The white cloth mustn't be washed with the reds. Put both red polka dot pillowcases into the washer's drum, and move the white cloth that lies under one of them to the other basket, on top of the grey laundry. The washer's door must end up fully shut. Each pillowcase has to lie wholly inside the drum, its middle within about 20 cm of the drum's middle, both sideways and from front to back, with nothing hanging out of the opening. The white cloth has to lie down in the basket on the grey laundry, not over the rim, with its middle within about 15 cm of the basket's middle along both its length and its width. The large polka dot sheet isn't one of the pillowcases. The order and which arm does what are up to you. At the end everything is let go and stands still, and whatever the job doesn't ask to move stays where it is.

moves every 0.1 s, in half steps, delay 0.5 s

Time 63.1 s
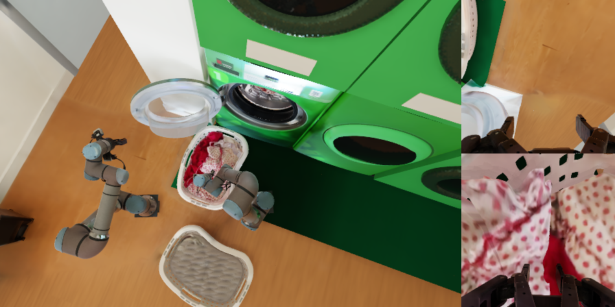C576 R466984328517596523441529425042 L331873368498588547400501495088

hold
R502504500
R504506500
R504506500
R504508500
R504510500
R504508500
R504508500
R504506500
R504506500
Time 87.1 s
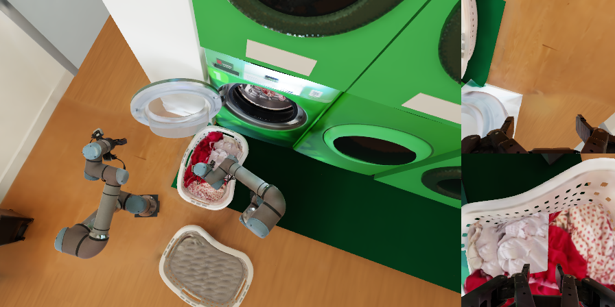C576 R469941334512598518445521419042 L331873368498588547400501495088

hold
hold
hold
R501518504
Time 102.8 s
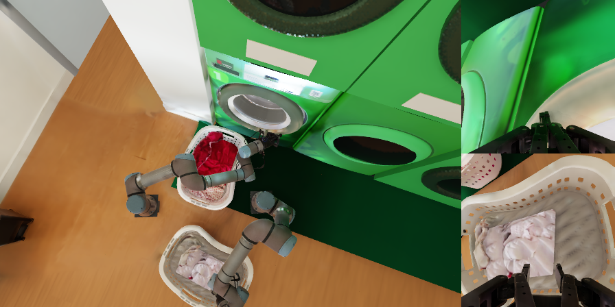C576 R484937144475594522571533438042 L589917391584529547446523581000

hold
L488496486
L475492473
L455480444500500500524
L437464420500502498524
L424458400500502498540
L413454390500500498540
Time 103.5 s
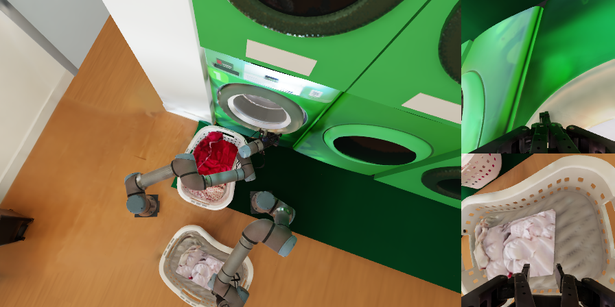C576 R484937144475594522571533438042 L589917391584529547446523581000

L420456399500500498540
L427458410500500500532
L448468435500500500521
L467478458500500500516
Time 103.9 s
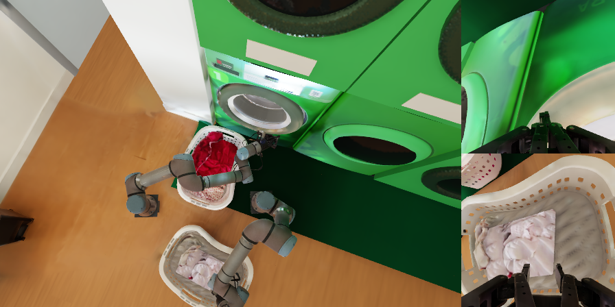C576 R484937144475594522571533438042 L584916386583529547446523581006

L483484474500500498506
L492490485
L497490492
L499492494
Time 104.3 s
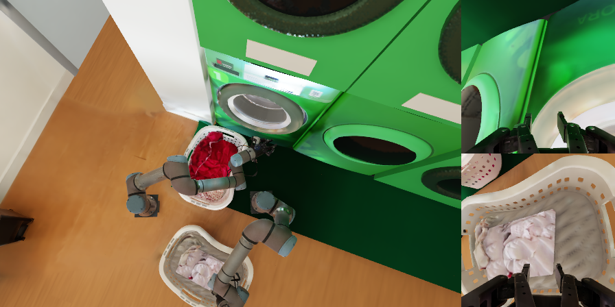C576 R484937144475594522571533438042 L575912375583529547446523581046

L500492496
L500494496
hold
hold
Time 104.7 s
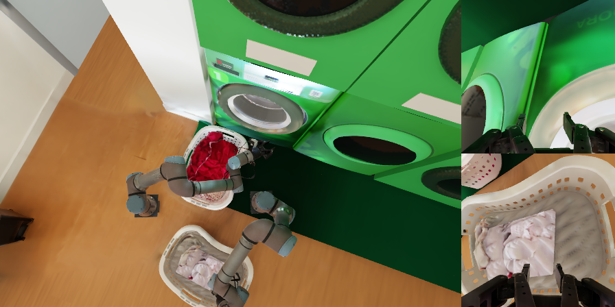C576 R484937144475594522571533438042 L572911371583529547446523581057

hold
hold
hold
hold
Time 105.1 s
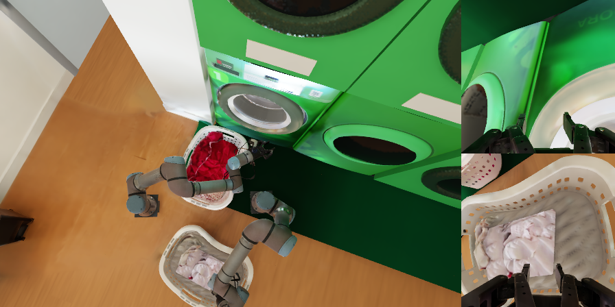C576 R484937144475594522571533438042 L572910371584528547447523581057

hold
hold
hold
hold
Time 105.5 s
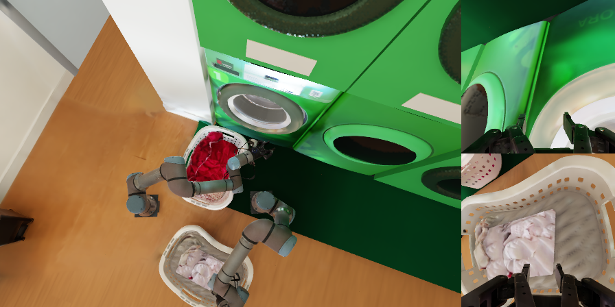C576 R484937144475594522571533438042 L572909370584528547447523581057

hold
hold
hold
hold
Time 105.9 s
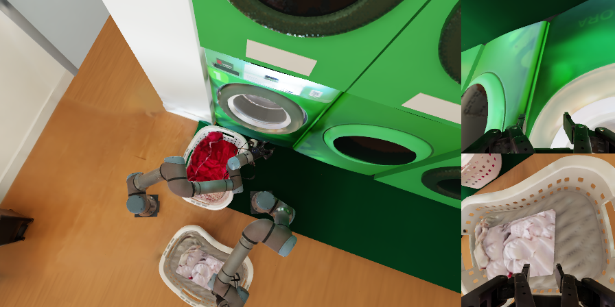C576 R484937144475594522571533438042 L572909370584528547447523581057

hold
hold
hold
hold
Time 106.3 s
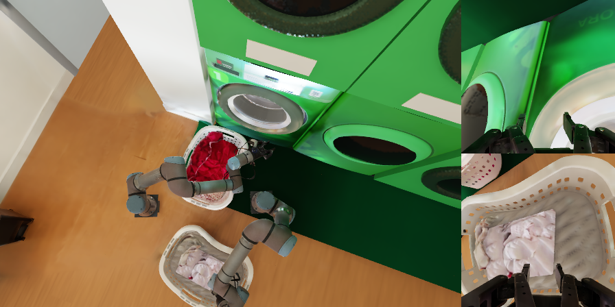C576 R484937144475594522571533438042 L572909370584528547447523581057

done
